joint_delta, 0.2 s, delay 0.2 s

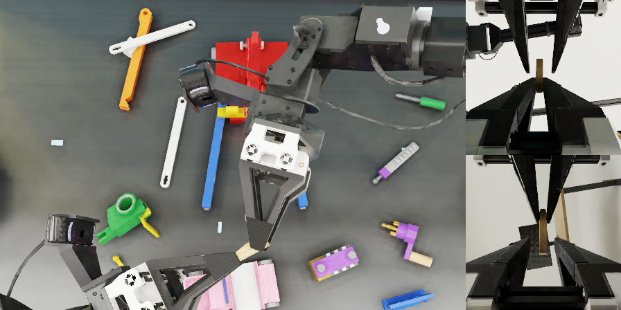R joints -10 12 13 83 88 -17, -85 -25 270, -96 26 -13, 9 -15 -98, 23. L joints -36 12 31 115 78 133, -107 4 263, 47 -86 17, -7 15 99, 6. Camera -149 -10 780, 27 2 -96, 3 -100 -1

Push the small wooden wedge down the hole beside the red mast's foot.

R501502501500498500497 L500500500500500500494
